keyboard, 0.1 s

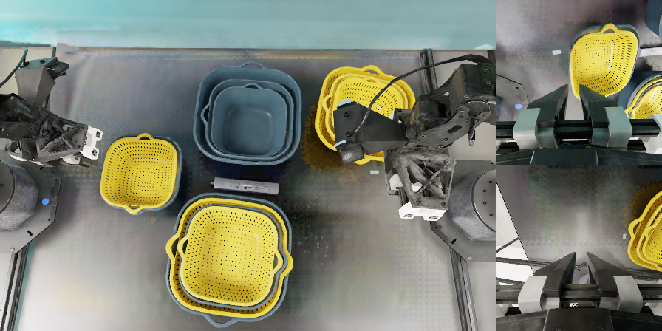R 231 505 123, -1 97 -25, 8 25 96, 14. L -270 597 193, 31 95 -1, 95 -31 -7, 14. Camera 716, 3 96 29, 100 -3 0

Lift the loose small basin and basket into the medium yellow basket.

L> d1 f2 x1
